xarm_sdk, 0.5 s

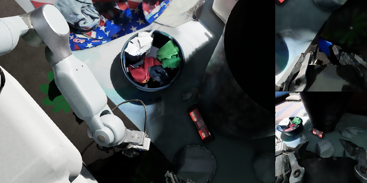R 297 -338 223, 78 20 -60, 26 -96 2, 101. L 232 -147 56, 19 -25 -95, -80 -60 0, 48. Camera 131 -250 1352, 18 20 -96, 73 -68 0
right.set_servo_cartesian([297.4, -338.2, 223.4, 178.6, -53.2, 16.4])
right.set_gripper_position(850)
left.set_servo_cartesian([232.5, -147.0, 55.8, -180.0, -18.2, -53.3])
left.set_gripper_position(405)

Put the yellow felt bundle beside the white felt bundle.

left.set_servo_cartesian([233.2, -147.3, 128.6, -180.0, -18.2, -53.1])
left.set_gripper_position(511)
